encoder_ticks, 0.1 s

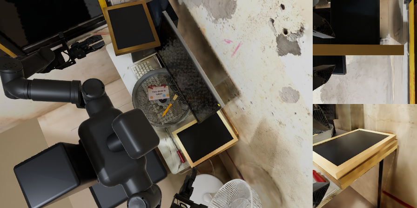R joints 65 -53 -13 -120 -120 12 9, 251 -266 111, 67 52 -53, -42 -32 -85, 97. L joints 98 28 52 -108 139 32 -57, 126 550 357, 100 0 0, 0 0 100, 55. Camera 107 -108 1475, 10 20 -98, 89 -46 0
2787,1444,1902,678,688,2181,2145,97,3164,2363,2640,816,3627,2413,1400,55

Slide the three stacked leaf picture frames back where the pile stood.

2788,1446,1898,677,686,2181,2144,97,3164,2363,2640,816,3627,2413,1400,56
